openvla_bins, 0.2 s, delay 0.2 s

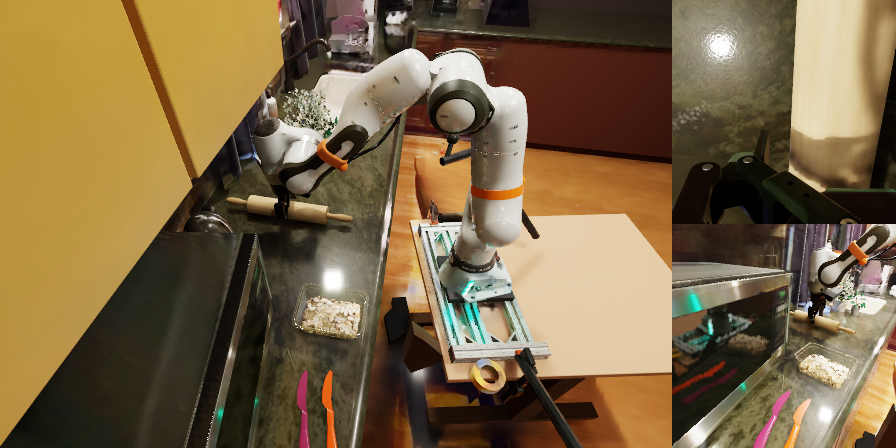R -150 -48 1159, 6 56 83, -19 82 -54, 88. Camera 841, 0 -69 -73

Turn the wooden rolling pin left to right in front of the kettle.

128 128 128 128 128 128 255
